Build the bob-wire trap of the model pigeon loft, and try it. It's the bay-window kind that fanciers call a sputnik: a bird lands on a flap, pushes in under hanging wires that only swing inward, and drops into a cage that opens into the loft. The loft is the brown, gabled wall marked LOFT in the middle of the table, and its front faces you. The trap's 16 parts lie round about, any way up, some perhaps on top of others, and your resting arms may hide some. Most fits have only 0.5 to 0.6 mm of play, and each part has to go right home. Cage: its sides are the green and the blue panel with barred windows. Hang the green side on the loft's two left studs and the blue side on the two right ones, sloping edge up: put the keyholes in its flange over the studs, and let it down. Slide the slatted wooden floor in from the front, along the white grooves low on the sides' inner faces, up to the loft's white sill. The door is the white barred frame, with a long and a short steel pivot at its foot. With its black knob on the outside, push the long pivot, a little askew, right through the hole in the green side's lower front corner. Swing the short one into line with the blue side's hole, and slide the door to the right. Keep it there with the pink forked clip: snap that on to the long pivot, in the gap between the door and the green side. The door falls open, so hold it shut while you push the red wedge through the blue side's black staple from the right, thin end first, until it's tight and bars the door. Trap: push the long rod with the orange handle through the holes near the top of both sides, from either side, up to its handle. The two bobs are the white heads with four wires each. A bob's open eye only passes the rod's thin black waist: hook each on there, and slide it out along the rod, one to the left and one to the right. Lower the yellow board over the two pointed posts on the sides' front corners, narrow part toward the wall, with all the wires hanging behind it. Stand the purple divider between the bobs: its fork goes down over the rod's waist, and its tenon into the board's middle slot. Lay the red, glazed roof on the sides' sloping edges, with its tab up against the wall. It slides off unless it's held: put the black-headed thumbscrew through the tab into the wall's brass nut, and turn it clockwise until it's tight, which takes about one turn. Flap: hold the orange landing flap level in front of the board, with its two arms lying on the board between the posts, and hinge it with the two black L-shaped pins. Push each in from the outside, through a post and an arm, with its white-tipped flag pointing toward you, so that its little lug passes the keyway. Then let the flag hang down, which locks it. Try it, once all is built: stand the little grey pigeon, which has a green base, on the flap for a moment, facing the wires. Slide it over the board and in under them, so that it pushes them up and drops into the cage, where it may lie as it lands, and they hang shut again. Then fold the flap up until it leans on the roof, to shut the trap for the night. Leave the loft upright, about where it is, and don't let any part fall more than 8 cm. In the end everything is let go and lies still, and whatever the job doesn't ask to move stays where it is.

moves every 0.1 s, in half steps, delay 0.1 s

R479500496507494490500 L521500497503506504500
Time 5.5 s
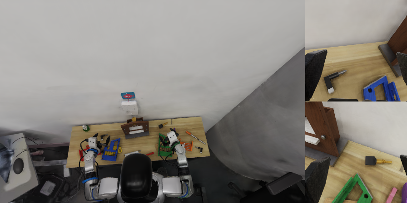C564 R523766322453542578585498552082e547741241 L422767318525540588597488479081e427740235

R461498494516490481500 L542500496505512507500
R421484483532480471500 L583494490512522512500
R392472475543472468500 L610488485517528515500
R385460467546470474500 L631472480525530512500
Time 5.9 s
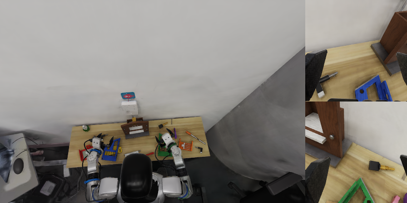C564 R510763320451535579577475559082e545741239 L435766316533536587594496467081e430741232

R393454463545472482500 L637460476529530510500
R419460466534478490500 L625454473530528504500
R436466471525484495500 L609450474527524500500
R462480481514490498500 L582458478521518497500
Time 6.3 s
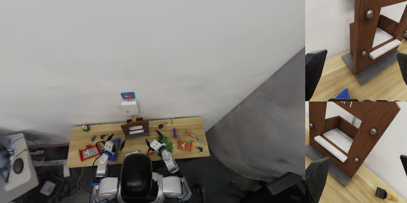C564 R498757316444524579568459561082e544742238 L453760313543525587589504455081e434742228

R480490490506496501500 L564464483517514497500
R491496496 L537480489510508498500
R495500497 L521490493504504497500
R496500496 L512498495
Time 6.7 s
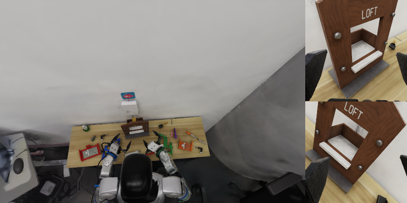C564 R496756315443522579567457561082e544742237 L460756311548518586587507451081e435743226

R496500496 L509500496
R497500496 L509502496
R496498498 L509502496
L506500496
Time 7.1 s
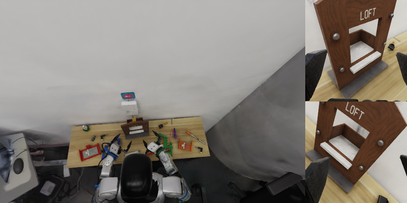C564 R496756314442522579567458561082e543742237 L461756310548518586587506450081e436743226

hold
hold
hold
hold
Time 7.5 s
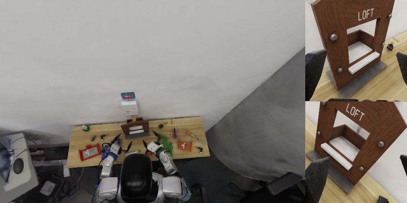C564 R496756314442522579567458561082e543742237 L461756310548518586586506450081e436742226

R502500501500500500468
R502500501500500500468
R502500501500500500481
hold
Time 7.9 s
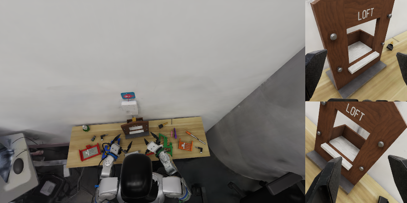C564 R496756314442522579567458561051e543742237 L461756310548518586586506450081e436742226

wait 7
R504502502496504503500e498500499
R515510510491518509500e493502496
R534522517482538518500e483506489
R551538519471554528500e474508485
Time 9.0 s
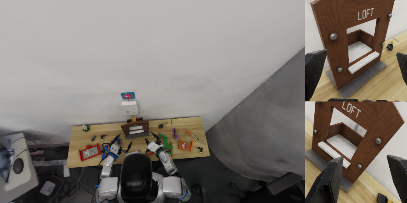C564 R500758316452523585577465553051e541743236 L461756310548518586586506450081e436742226

R563562509459566529500e467508481
R568582494448572528500e463508480
R562598470441572524500e460508478
R550602449439568519500e459506480
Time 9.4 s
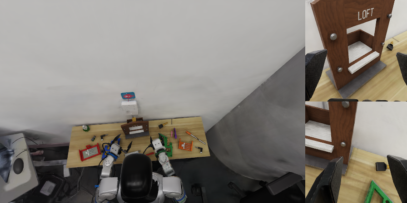C564 R511772314486544589597490521051e535744232 L461756310548518586586506450081e436742226

R533596434441556515500e462504481
R518582428446544509500e468502484
R506564434454530506500e473500487
R496542453469518505500e481500493
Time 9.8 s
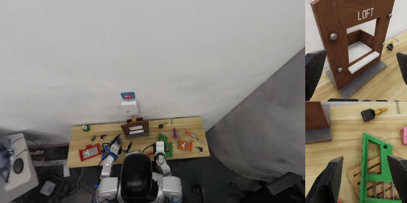C564 R515784304504566575600497497051e531744230 L461756310548518586586506450081e436742226

R495520475485508504500e491500496
R492508489495500502500
R490504493
R490504493
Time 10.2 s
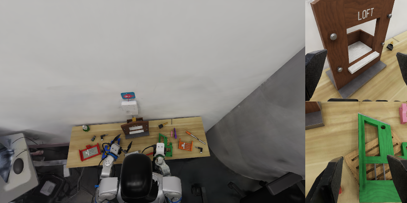C564 R516786301507570571600497493051e529744229 L461756310548518586586506450081e436742226

R490502493
R489502495
R493502496
R493502496
R495500497
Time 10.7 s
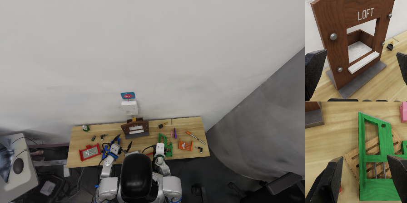C564 R515786301506571570600497494051e529744229 L461756310548518586586506450081e436742226

R498500499
hold
hold
R499514515499502502471
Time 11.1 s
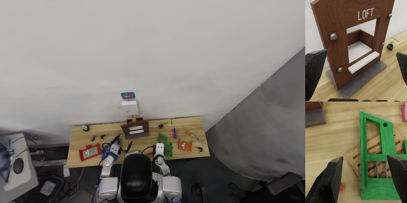C564 R515786301506571570600498494051e529744230 L461756310548518586586506450081e436742226

R498526526499502502471
R500528527501502503484
R505524522
R505520522
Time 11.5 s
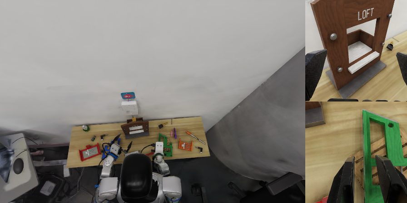C564 R514791305505572570600499494023e528745233 L461756310548518586586506450081e436742226

R505516522
R505512518
R504508515
R503508517
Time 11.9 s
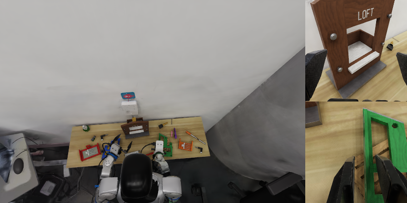C564 R514794307505572569600499494023e528746236 L461756310548518586586506450081e436742226

R502508519
R504510520
R504506515
R504502511
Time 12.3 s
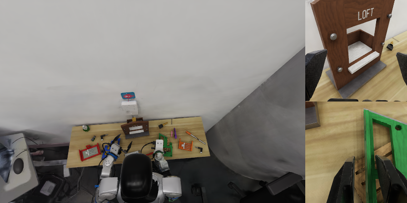C564 R514795308505572569600500494023e528746237 L461756310548518586586506450081e436742226

R503498508
R503496508503502499478
R503494508503502499478
R503494508503502499490
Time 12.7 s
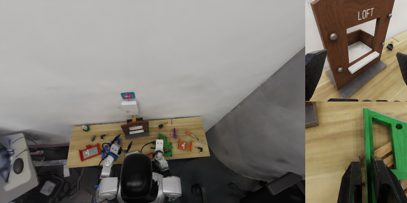C564 R514796309505572569600500493004e528746238 L461756310548518586586506450081e436742226

R504496506
R502498505
R501498503
hold
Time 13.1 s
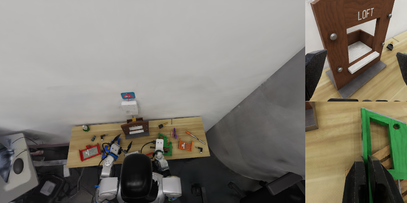C564 R515795309505572570600499493004e528746238 L461756310548518586586506450081e436743226

hold
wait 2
R500478500 L506500496495502487463
R500456500 L514498494491506473463
R501450503504496487497 L526498484479512447476
